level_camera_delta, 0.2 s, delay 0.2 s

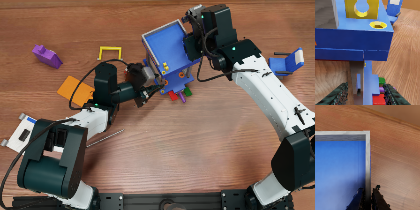R 97 684 444, -32 70 64, 89 0 45, 5. L 4 760 341, 86 28 42, 44 -3 -90, 32. Camera 899, 0 95 33, 100 0 0

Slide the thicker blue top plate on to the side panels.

R500500500500500500496 L477486491504500500501
